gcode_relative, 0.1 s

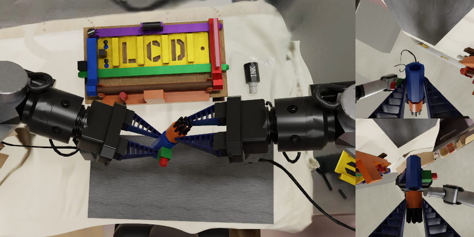R 334 -20 184, -7 93 -35, -88 10 46, 30. L 311 23 131, -29 -91 -31, 87 -12 -47, 32. Camera 304 1 749, 10 -3 -100, 0 -100 3

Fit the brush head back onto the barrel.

T1 G91 G1 X-1.4 Y1.1 Z-2.5 A0.0 B0.0 C0.0 S0.0
T2 G91 G1 X0.0 Y0.0 Z0.0 A0.0 B0.0 C0.0 S0.0
